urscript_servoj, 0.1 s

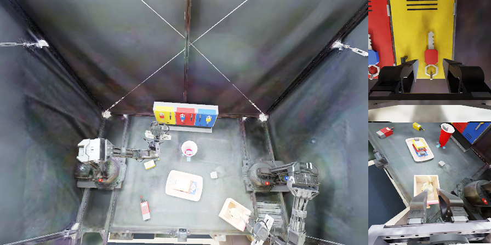R joints 84 4 24 -36 94 122, -230 -314 167, 51 54 -67, 82 -55 19, 21. L joints 12 9 38 -85 -72 45, 271 149 197, 98 -8 -18, 8 100 1, 40. Camera -177 9 1139, 44 0 -90, 2 -100 1
servoj([1.4609, 0.0776, 0.4269, -0.6370, 1.6351, 2.1212]) # right
rq_move(173) # right
servoj([0.2045, 0.1566, 0.6569, -1.4895, -1.2535, 0.7785]) # left
rq_move(101) # left

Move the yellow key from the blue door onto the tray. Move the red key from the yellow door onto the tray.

servoj([1.4384, 0.0238, 0.4739, -0.6668, 1.6378, 2.1308]) # right
rq_move(102) # right
servoj([0.2268, 0.1656, 0.6369, -1.4974, -1.2659, 0.7834]) # left
rq_move(103) # left
